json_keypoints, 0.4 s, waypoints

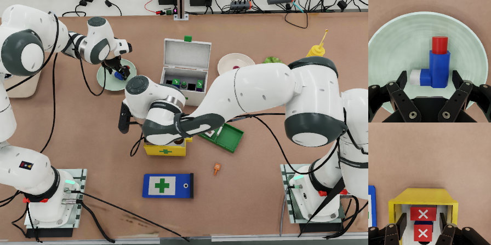R 184 130 118, 0 0 -100, 100 -5 0, 56. L 556 323 16, 0 -1 -100, -48 -88 1, 84. Camera -231 7 1070, 44 -1 -90, -3 -100 0
{"right": {"points": [184.9, 129.8, 238.0, 146.5, 132.0, 118.2, 222.2, 128.1, 117.8]}, "left": {"points": [556.4, 323.6, 135.8, 531.3, 277.1, 16.2, 580.8, 368.7, 15.5]}}

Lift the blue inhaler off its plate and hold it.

{"right": {"points": [192.3, 126.4, 293.2, 152.6, 129.6, 173.8, 228.2, 126.0, 172.6]}, "left": {"points": [554.7, 324.4, 138.1, 539.0, 295.5, 18.4, 569.5, 352.0, 17.9]}}
